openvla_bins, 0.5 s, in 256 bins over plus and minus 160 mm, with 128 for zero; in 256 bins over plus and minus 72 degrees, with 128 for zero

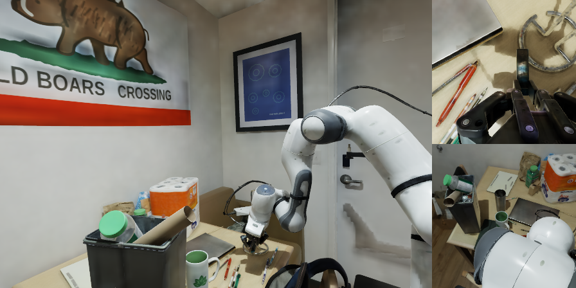R 167 488 976, -8 90 43, 96 -5 28, 18. Camera 602, -3 -100 -5

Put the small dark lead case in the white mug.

81 69 85 112 156 138 0
